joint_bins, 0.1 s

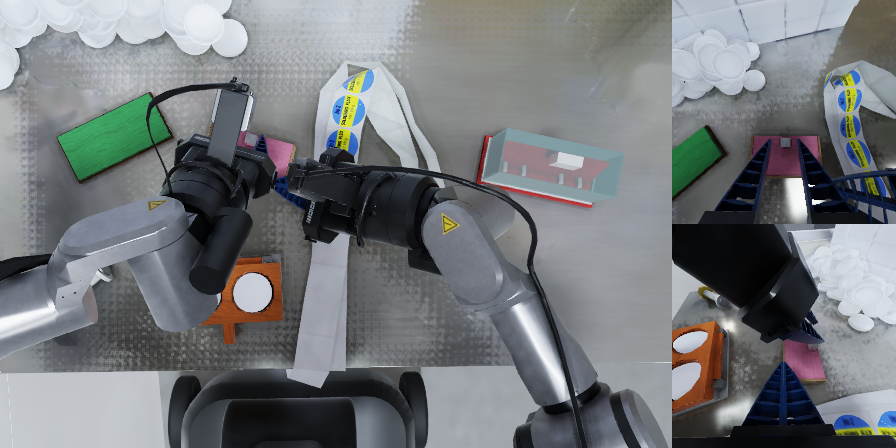R joints -29 -27 27 -80 100 -52 25, 413 18 54, 21 80 -56, 97 -26 0, 0. L joints -54 41 -67 -102 22 62 24, 475 63 69, 62 -17 -77, -26 -97 0, 35. Camera 315 -28 839, 6 -4 -100, -1 -100 4

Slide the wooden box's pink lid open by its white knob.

128 130 128 134 127 129 123 0 130 125 127 133 124 124 127 86
